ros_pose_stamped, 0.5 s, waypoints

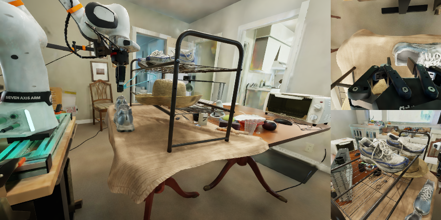R 306 -30 203, -5 -18 -98, 4 98 -18, 43. Camera 206 -653 262, 46 86 -23, 89 -46 6
pose: {position: {x: 0.3057, y: -0.0302, z: 0.2032}, orientation: {x: -0.022, y: -0.995, z: 0.091, w: 0.022}}
gripper: {position: 0.0426}

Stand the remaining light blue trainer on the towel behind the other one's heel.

pose: {position: {x: 0.3035, y: -0.0295, z: 0.2042}, orientation: {x: -0.021, y: -0.996, z: 0.089, w: 0.021}}
gripper: {position: 0.0423}
